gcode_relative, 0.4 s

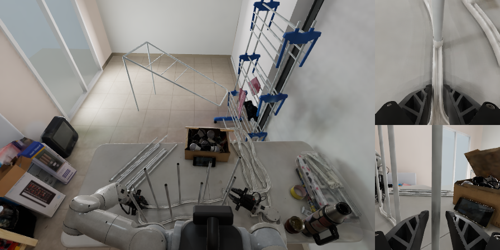R 329 -165 140, 54 84 0, 84 -54 1, 26. L 267 343 13, -1 -53 -85, -100 3 0, 14. Camera -107 80 1196, 68 1 -74, 3 -100 1

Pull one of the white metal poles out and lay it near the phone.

T1 G91 G1 X2.4 Y3.6 Z-0.4 A-0.1 B0.3 C0.0 S0.0
T2 G91 G1 X0.0 Y0.0 Z0.0 A0.0 B0.0 C0.0 S0.0
